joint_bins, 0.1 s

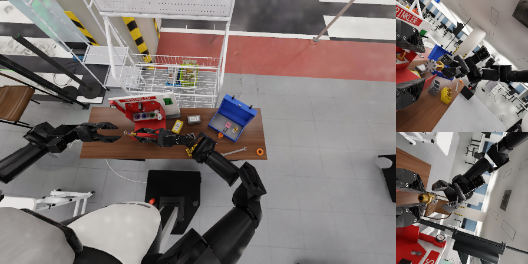R joints -35 -49 72 -98 -36 -28 29, 378 49 259, 9 100 -1, 96 -9 28, 16. L joints -40 62 -71 -73 23 -70 -35, 384 144 263, 4 -99 -12, -69 6 -72, 47. Camera 240 -253 854, 26 0 -97, 2 -100 0

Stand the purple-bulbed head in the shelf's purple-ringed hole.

128 128 128 128 128 128 128 0 128 127 128 125 126 131 129 124
